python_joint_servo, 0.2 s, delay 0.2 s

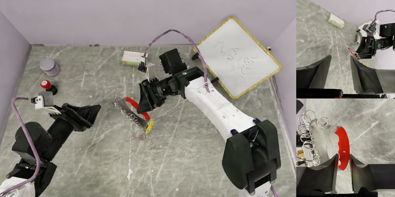R joints 25 133 110 -42 -49 -3, 395 22 100, -6 80 -60, 62 -44 -65, 27. L joints -10 75 25 38 12 -37, 367 185 169, 91 -37 -18, -18 -75 64, 52. Camera 147 -9 746, 40 1 -92, 1 -100 -1
right.servo_j([0.439, 2.327, 1.917, -0.725, -0.850, -0.055])
right.gripper.move(0.027)
left.servo_j([-0.166, 1.310, 0.444, 0.659, 0.217, -0.649])
left.gripper.move(0.052)

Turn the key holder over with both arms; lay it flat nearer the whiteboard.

right.servo_j([0.364, 2.165, 1.603, -0.236, -1.069, 0.409])
right.gripper.move(0.000)
left.servo_j([-0.211, 1.442, 0.491, 0.875, 0.252, -1.019])
